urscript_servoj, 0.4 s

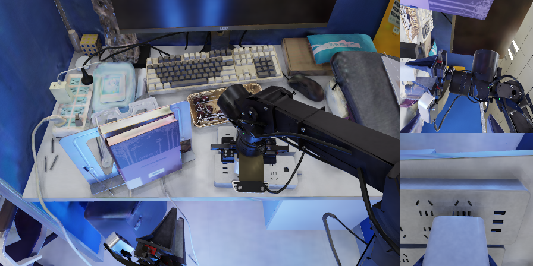R joints 21 101 79 -57 7 -143, 342 -177 92, 16 -4 -99, 24 97 0, 48. L joints -77 91 16 83 -47 -89, 193 3 189, 86 -51 7, 1 16 99, 53. Camera 12 -10 718, 56 -10 -82, -19 -98 -1
servoj([0.3743, 1.7700, 1.3725, -1.0014, 0.1196, -2.5026]) # right
rq_move(115) # right
servoj([-1.3488, 1.5854, 0.2856, 1.4567, -0.8274, -1.5540]) # left
rq_move(100) # left

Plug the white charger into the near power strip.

servoj([0.3760, 1.7820, 1.3691, -0.9857, 0.1193, -2.4985]) # right
rq_move(245) # right
rq_move(97) # left
